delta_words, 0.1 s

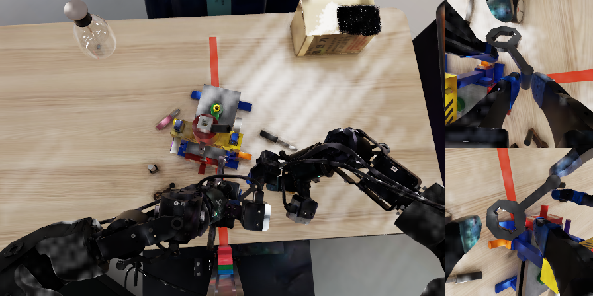R 81 637 69, -63 75 -19, -77 -62 13, 50. L 33 619 39, 45 87 18, -13 27 -95, 12. Camera 750, 1 98 22, 100 -1 0

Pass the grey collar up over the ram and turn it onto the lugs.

R right 6 up 7 away 2 tipaway 0 open 1 L close 12
